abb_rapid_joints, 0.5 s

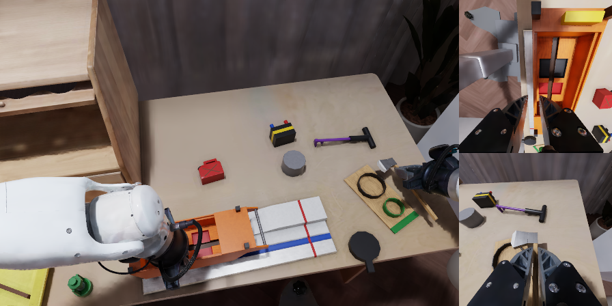R joints -21 -10 -18 -66 88 5 29, 462 -510 56, 67 27 -69, 24 -96 -14, 8. L joints -22 -52 42 -123 100 -41 9, 300 44 120, 3 -26 -97, 100 7 1, 17. Camera 88 -12 817, 54 -8 -84, -14 -99 0
T_ROB_R: MoveAbsJ [-21.3,-10.3,-17.9,-66.1,87.9,4.7,29.5], vmax, fine, tool0;
T_ROB_R: g_MoveTo 8.0;
T_ROB_L: MoveAbsJ [-21.9,-52.4,42.3,-122.7,100.4,-40.7,8.9], vmax, fine, tool0;
T_ROB_L: g_MoveTo 16.7;

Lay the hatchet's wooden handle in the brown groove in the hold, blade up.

T_ROB_R: MoveAbsJ [-19.2,-5.8,-16.4,-77.5,89.3,7.7,27.8], vmax, fine, tool0;
T_ROB_R: g_MoveTo 0.0;
T_ROB_L: MoveAbsJ [-24.4,-47.6,40.2,-124.2,86.1,-39.7,1.5], vmax, fine, tool0;
T_ROB_L: g_MoveTo 45.1;
